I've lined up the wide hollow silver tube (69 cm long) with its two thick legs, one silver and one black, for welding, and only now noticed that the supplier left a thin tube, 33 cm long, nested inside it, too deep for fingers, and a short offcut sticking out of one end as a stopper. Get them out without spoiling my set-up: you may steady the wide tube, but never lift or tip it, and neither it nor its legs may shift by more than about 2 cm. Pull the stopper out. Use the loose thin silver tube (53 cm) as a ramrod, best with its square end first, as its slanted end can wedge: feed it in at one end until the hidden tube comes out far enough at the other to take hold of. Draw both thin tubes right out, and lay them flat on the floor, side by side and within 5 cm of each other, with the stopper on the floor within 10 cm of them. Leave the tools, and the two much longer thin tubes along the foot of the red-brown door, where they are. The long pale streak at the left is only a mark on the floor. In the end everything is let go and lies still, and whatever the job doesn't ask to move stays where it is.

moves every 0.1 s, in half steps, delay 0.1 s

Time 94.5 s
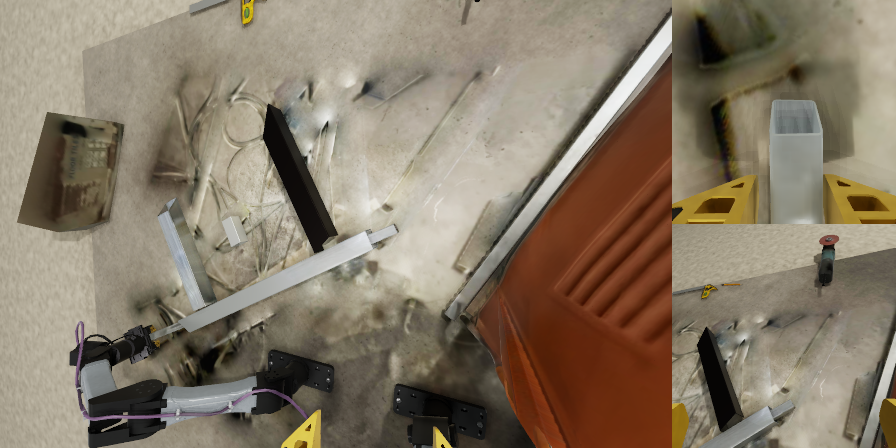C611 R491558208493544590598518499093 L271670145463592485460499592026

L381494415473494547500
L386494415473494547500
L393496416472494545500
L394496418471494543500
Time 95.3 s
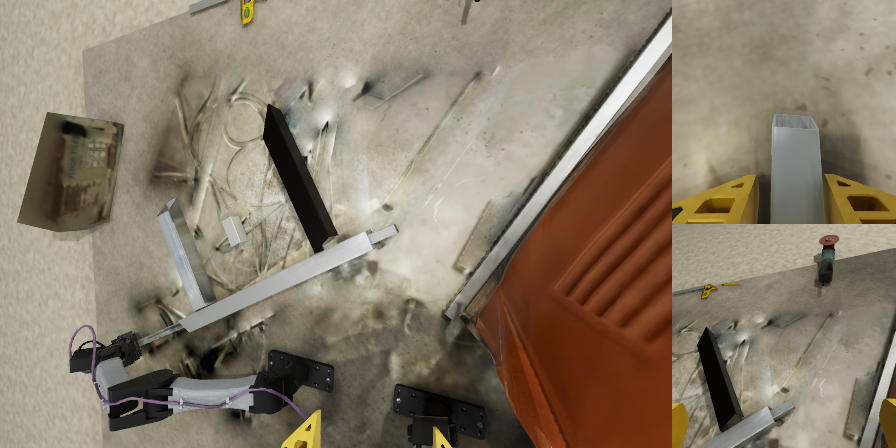C611 R491558208493544590598518499093 L243670131435570471459500591026

L473500455485496515500
L482500460488496512500
L498518475495498498500
L510536487501500487500
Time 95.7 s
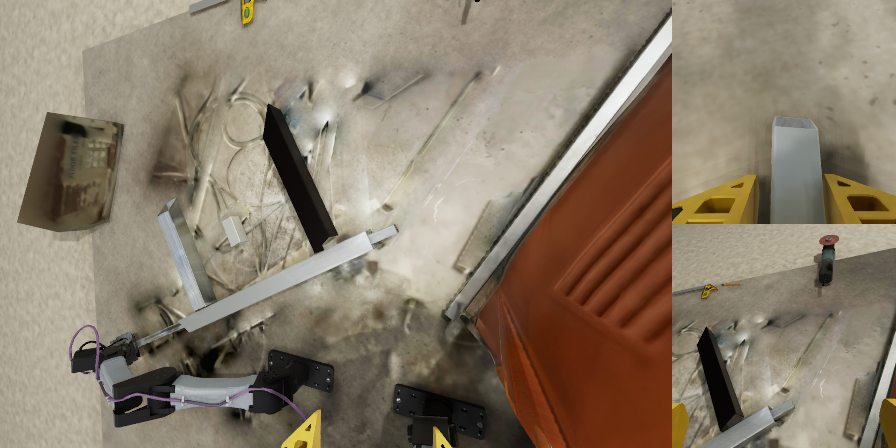C611 R491558208493544590598518499093 L240670129432566469458500591026

L510534487501500487528
L514534487501500487528
L517532488501502488517
L510518489501502493500
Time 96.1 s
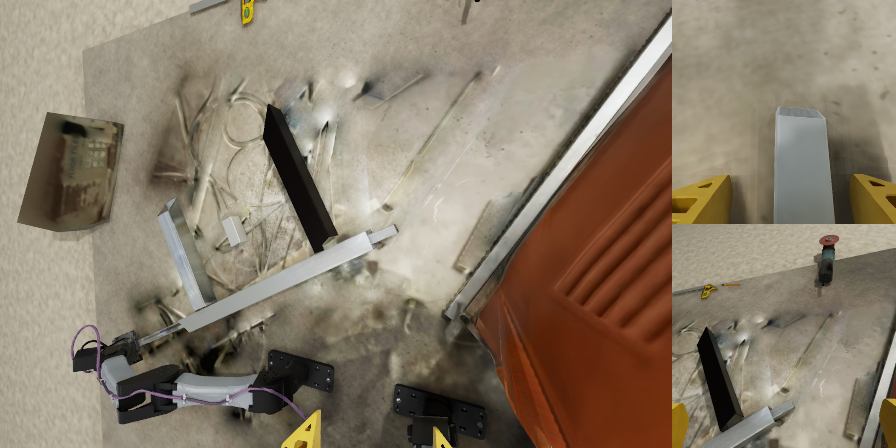C611 R491558208493544590598518499093 L240673129434569468458502591053

L509514490499502494500
L509514490
L513482499500502500500
L518452505501500506500
L547450516502500504500
L571448527500500500500
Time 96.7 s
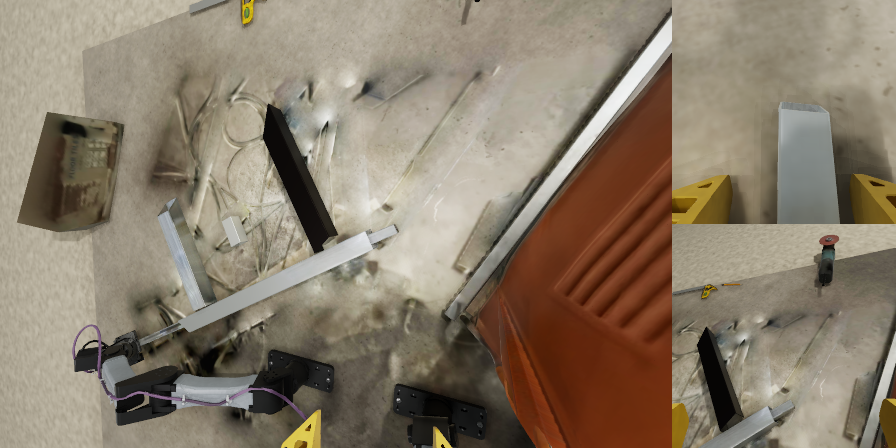C611 R491558208493544590598518499093 L242673129434569468458501591053

L572448529500498500500
L567450538
L566452545501500506500
L571454547501500506500
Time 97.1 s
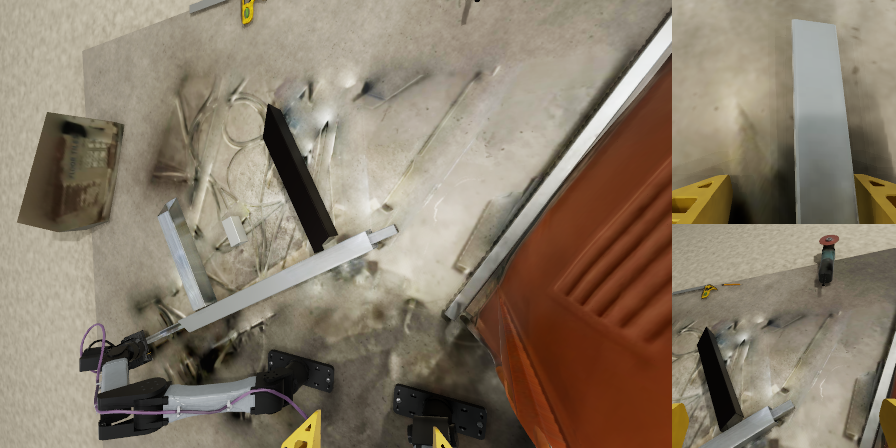C611 R491558208493544590598518499093 L254673132439573468457503590053

L574456548502500505500
L574458548502500505500
L575460545502500505500
L577464545502500505500
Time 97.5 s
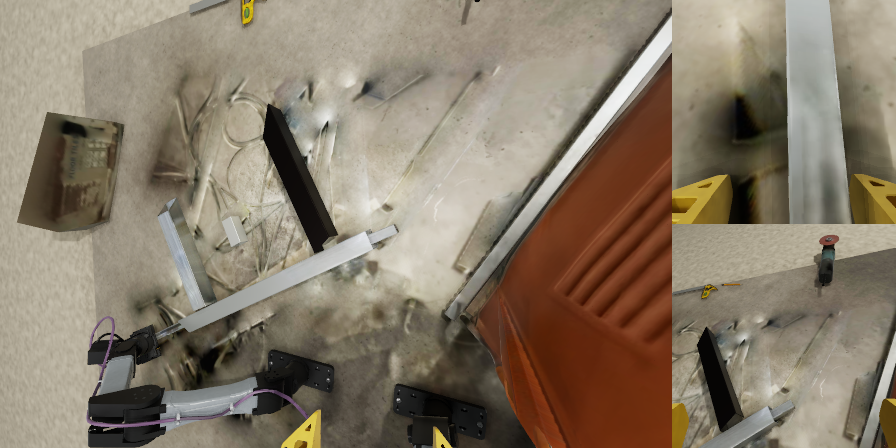C611 R491558208493544590598518499093 L267673139442575469457504590053

L576466543502500505500
L573468540504498505500
L553468531
L546472525502498505500
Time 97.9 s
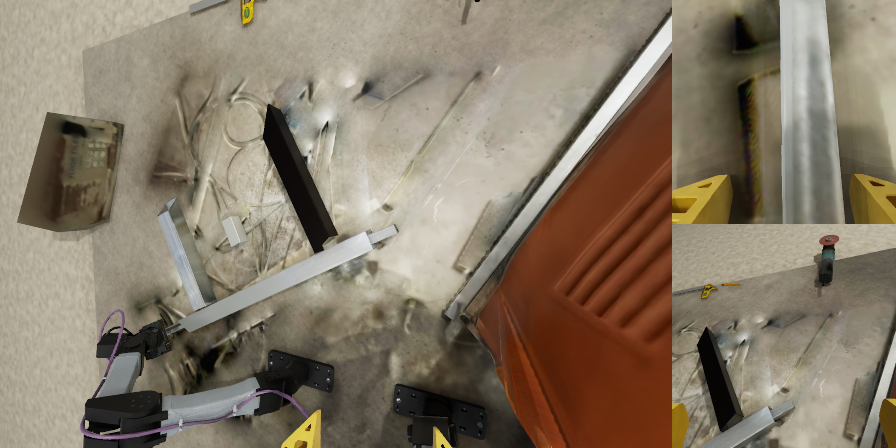C611 R491558208493544590598518499093 L278673145443577470457503590053

L541474519
L543474518500500504500
L539476518
L535476515501502502500
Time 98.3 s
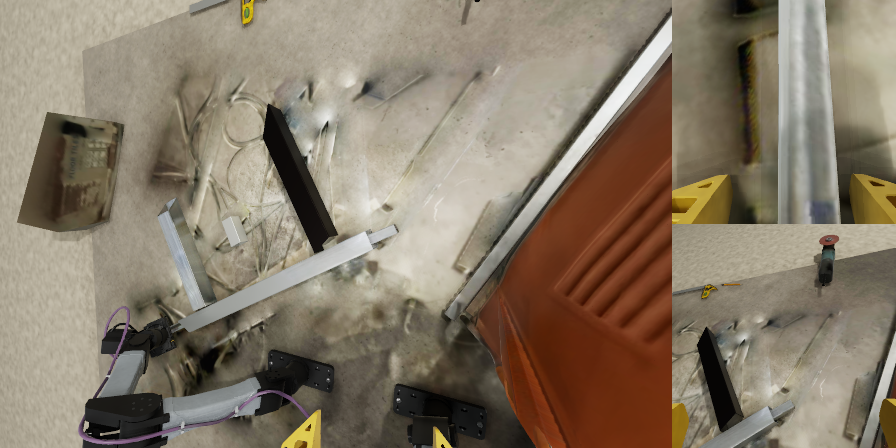C611 R491558208493544590598518499093 L283673148443577470456502590053

L532478512
L532478512
L533480514
L533482516
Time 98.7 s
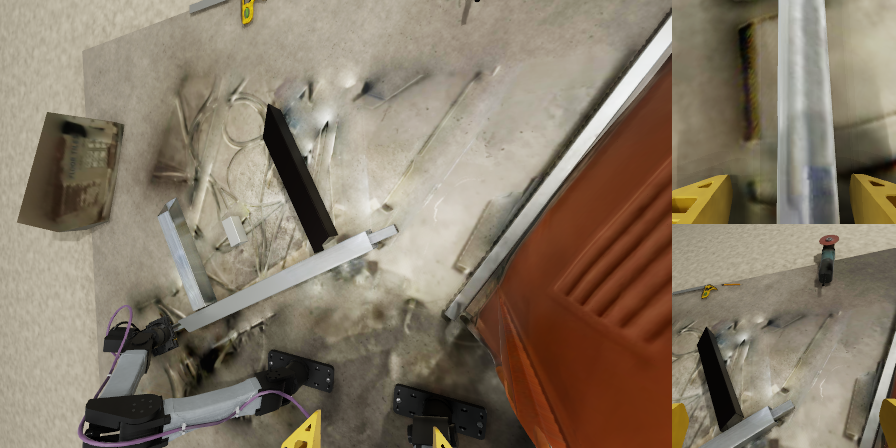C611 R491558208493544590598518499093 L286673149444577471456502590053

L530482513
L526482510
L523482507
L520482506
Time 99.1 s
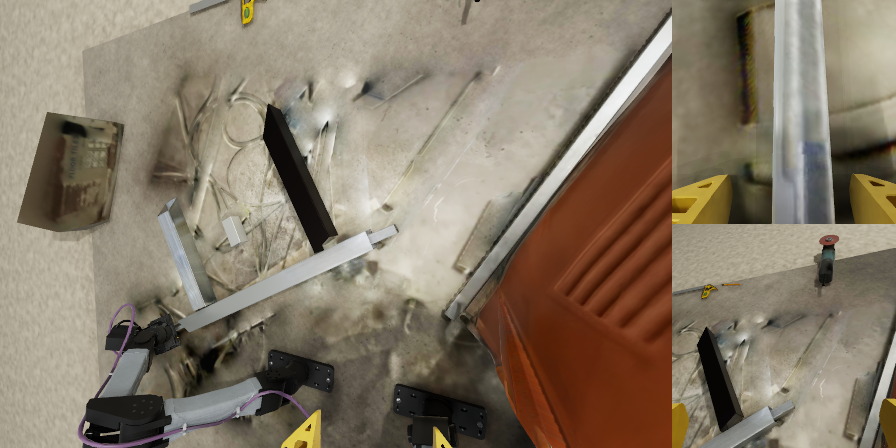C611 R491558208493544590598518499093 L287673150443577471456502590053

L520482506
L520482506
L520482506
L520482506
L515482504
L507482501
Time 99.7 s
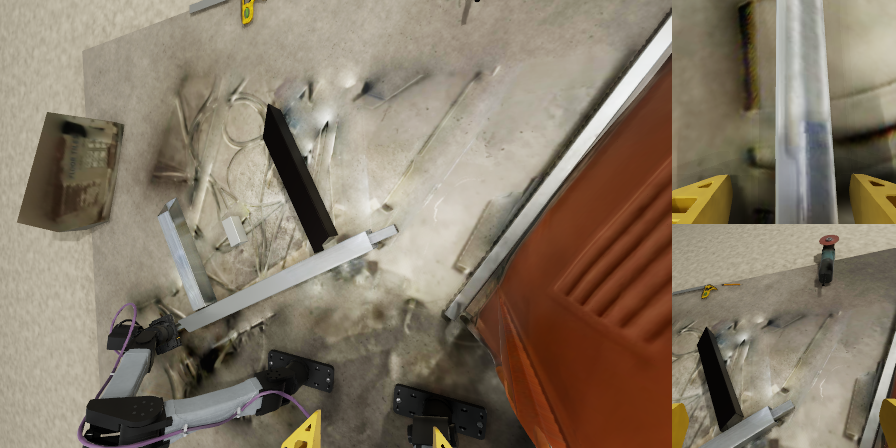C611 R491558208493544590598518499093 L289673151443577471457502590053

L499484498
L499490498
L501496497
L501496497
